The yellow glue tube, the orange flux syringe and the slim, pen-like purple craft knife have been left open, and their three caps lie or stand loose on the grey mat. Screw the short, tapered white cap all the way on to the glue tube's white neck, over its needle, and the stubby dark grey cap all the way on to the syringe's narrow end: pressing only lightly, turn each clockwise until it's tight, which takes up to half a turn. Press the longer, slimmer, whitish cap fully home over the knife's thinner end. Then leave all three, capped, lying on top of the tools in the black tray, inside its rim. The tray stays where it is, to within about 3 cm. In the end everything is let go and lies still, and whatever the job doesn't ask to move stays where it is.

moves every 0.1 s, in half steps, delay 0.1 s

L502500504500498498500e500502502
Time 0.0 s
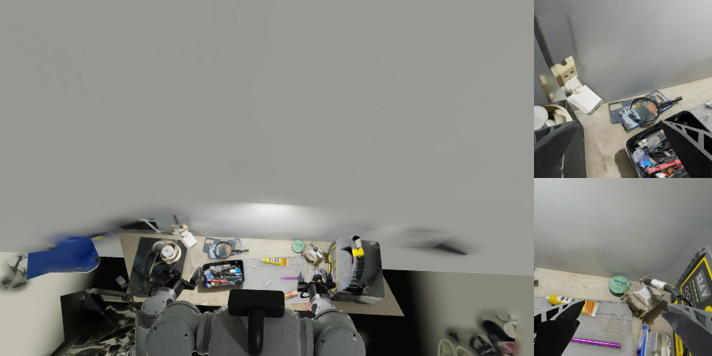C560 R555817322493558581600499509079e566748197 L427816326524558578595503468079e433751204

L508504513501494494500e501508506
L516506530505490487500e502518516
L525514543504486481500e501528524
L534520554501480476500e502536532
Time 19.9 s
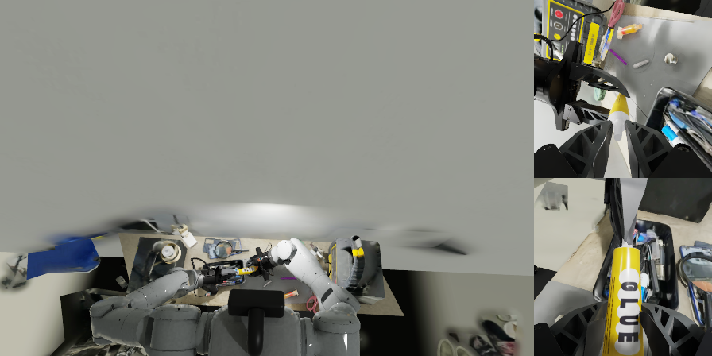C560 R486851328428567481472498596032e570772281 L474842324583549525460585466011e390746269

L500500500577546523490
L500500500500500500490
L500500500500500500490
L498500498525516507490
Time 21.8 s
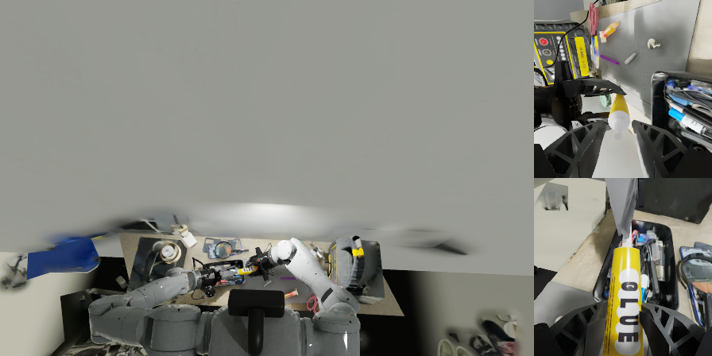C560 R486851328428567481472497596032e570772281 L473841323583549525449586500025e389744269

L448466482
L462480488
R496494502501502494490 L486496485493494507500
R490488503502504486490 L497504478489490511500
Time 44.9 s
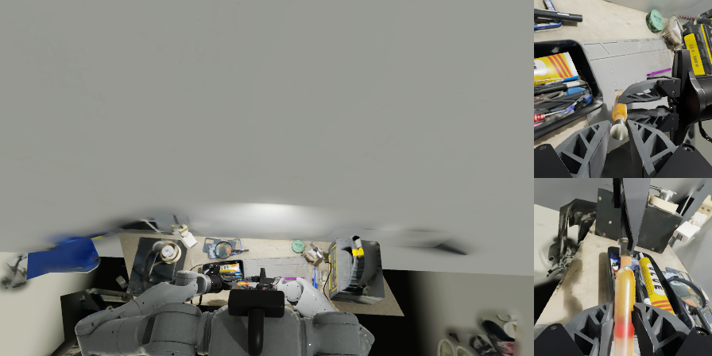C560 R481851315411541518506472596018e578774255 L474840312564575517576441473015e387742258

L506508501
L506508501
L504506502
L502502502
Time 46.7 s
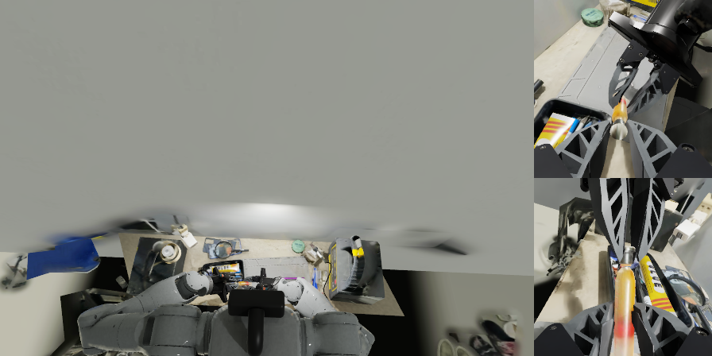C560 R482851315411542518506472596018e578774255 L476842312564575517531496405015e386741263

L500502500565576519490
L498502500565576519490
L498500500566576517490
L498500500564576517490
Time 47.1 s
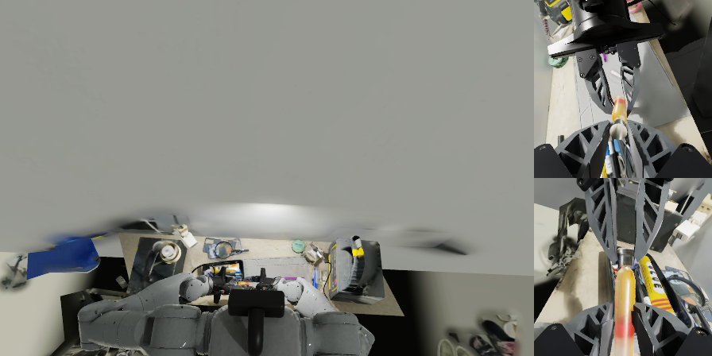C560 R482851315411541518506472596017e578774255 L476842312564575517471544415015e386740265

L498502500565576519490
L498502502565576519490
L500500500500500500490
L500500500500500500490
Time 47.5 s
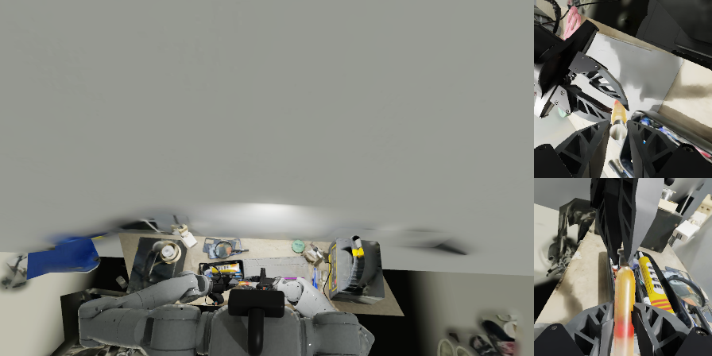C560 R482851315411541518507472596017e578774255 L476842311564575517435565460015e386739267

L500502500519522506490
L500500500506508501490
hold
L500500502529534509490
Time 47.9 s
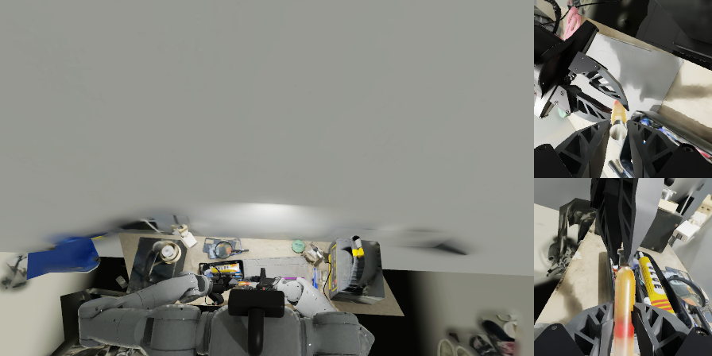C560 R482851315411541518506472596017e578774255 L476842311564575516432565466015e386739267

L500500502560568515490
L500500502566578517490
L500500502566578517490
L500500500500500500490
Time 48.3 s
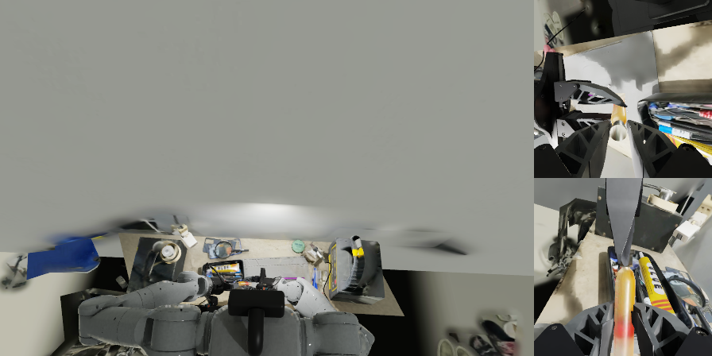C560 R482851315411541518506472596017e578774255 L476842311564575516424558529015e386738268

L500500500500500500490
L498500500519520506490
L500498500506508501490
hold
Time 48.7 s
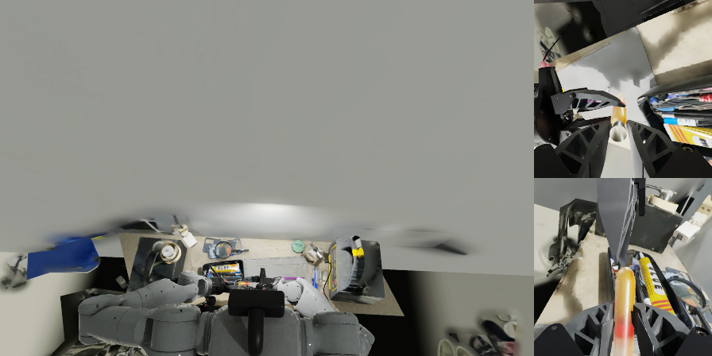C560 R481851315411541518506472596017e578774255 L476842311564575516426555539015e385738269

hold
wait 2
L500500500500500500516
L500500500500500500516
L500500500500500500512
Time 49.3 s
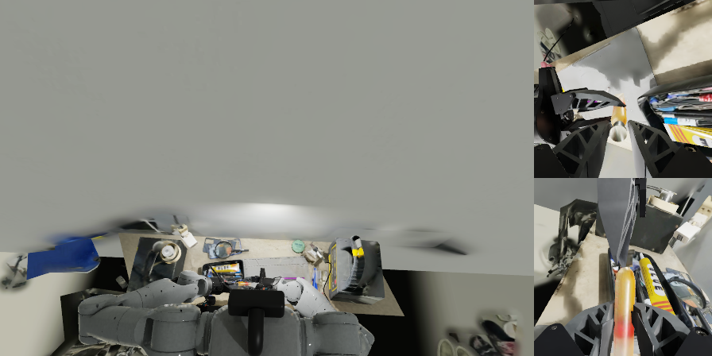C560 R481851315411541518506472596017e578774255 L476842311564575516426555539022e385738269

R504504504
R504504502
R504504502
R504502502
R504502502 L492490499
R504504504 L481478496
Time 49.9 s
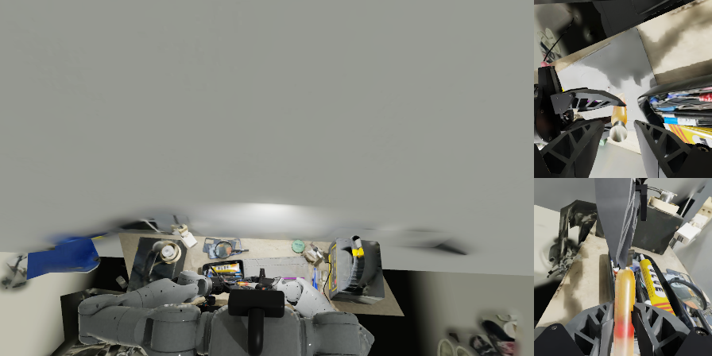C560 R481851314410541518506472596017e578774255 L475842311564575516426555539029e385737268

R504504504 L467462492
R504504504 L458450489
R504502504 L473466491
R502498504499500490490 L492496483502506502493
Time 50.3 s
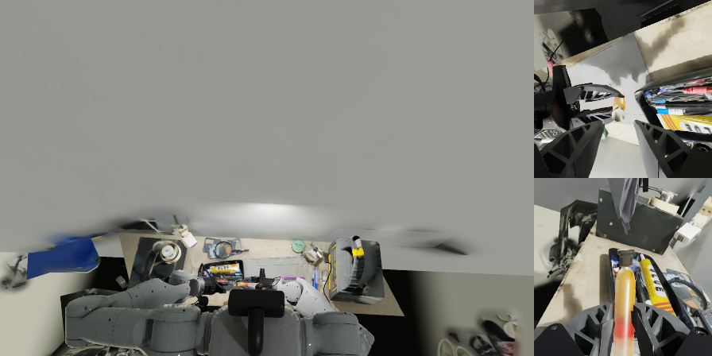C560 R481851314410541518506472596017e578774255 L469835310564575516426554539029e382729267

R500496504496500480490 L501512474504512504493
R489486509497500474490 L501522458507518507495
R479480510496498468490 L502526449509524511500
R466476516498498466490 L502528443507526511500
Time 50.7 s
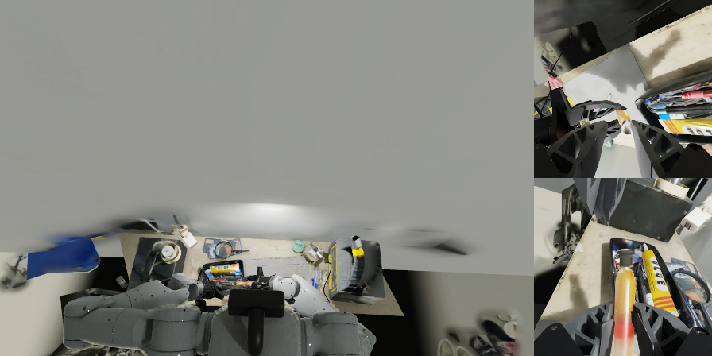C560 R480850315419556516502475597017e579774256 L468837304562577513428549550022e381728266

R456474523498498468490 L504528445507524509500
R448478524498498468490 L502530445509524509500
R447482528498498468490 L502530445509524509500
R445490529498498468490 L500518466503514506500
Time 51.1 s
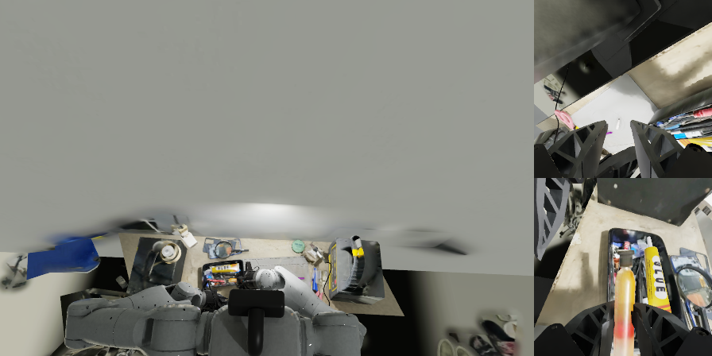C560 R472847318436575513494479598017e571776262 L469843294558581508436539566022e382730266

R447502530498500466490 L498506486
R453516526498500466490
R459522525498498468490
R478518517497498478490
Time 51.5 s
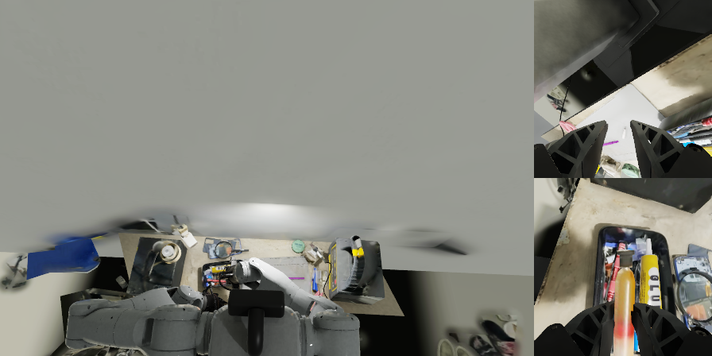C560 R462849322456589510489483598017e556777274 L469844291557582506438538569022e382731265

R489520513501500490490
R499530510
R499530506
R498524504500500496490
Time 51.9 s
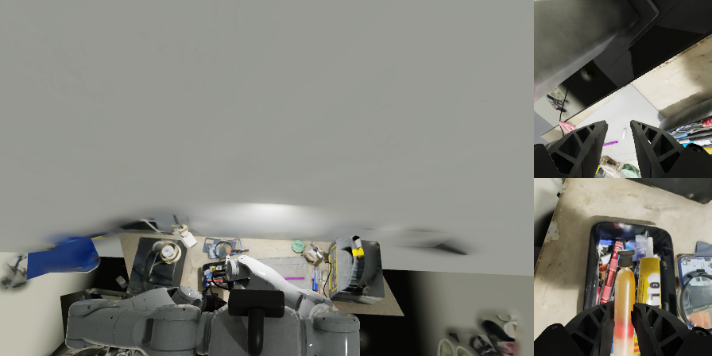C560 R459854324462592510487484598017e548776279 L469844291557582506438538569022e382731265

R500520504
R499514506
R501514506
R501512506500502498490
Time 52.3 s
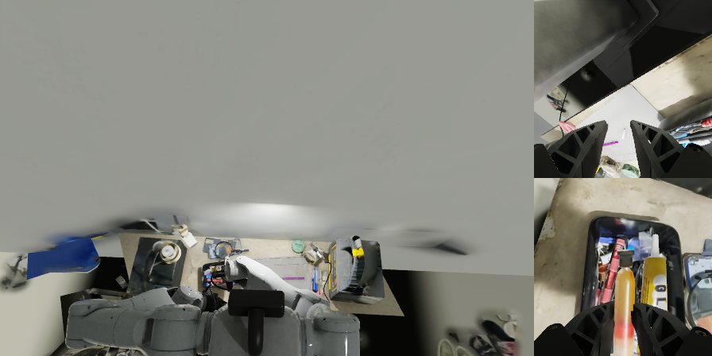C560 R458857324463593509487485598017e546775279 L469844291557582506438538569022e382731265

R503512506
R501512508
R503510506
R503504506
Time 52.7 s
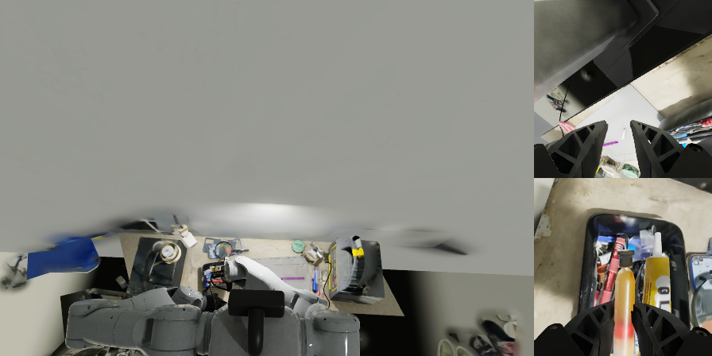C560 R458859324464593509487485598018e544775279 L469844291557582506438538569022e382731265

R503502506
R503502506
R505502506
R505502506
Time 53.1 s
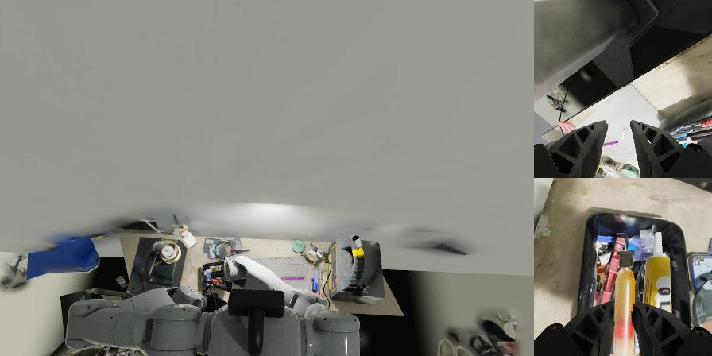C560 R457860324464593509487485598018e544775279 L469844291557582506438538569022e382731265

R505500506
R505500506
R505502506
R505502506
R505502506
R504502504
R504502504
R502500504
R502502504
R502502504
R502500504
R502500504
R502500504
R502500504
R502500504
R502500504
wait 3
R502500500500500498514
R502500500500500498510
R500500500500500498506
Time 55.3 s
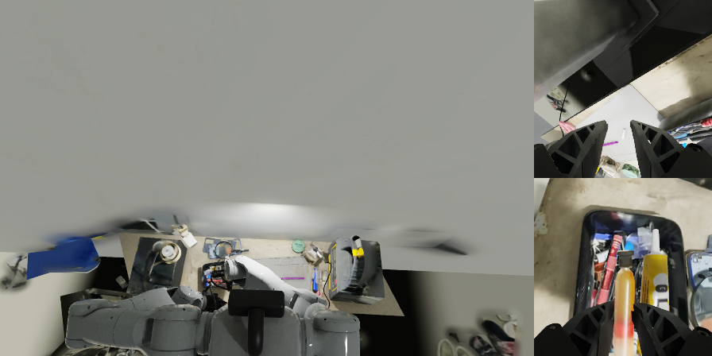C560 R458860325464593509487485598023e543775279 L469844291557582506438538569022e382731265

hold
hold
hold
R500488496
R500472498
